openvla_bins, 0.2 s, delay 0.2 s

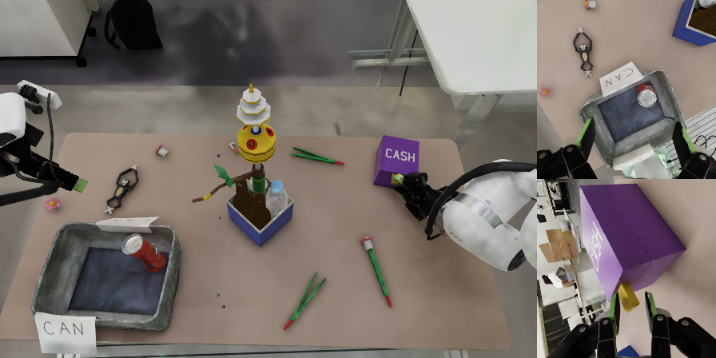R 346 13 1021, -40 -40 82, 22 83 51, 34. L -366 -1 702, 28 32 91, 86 34 -38, 88. Camera 952, 0 -51 -86

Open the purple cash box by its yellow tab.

130 111 114 107 123 142 97 128 128 128 128 128 128 255
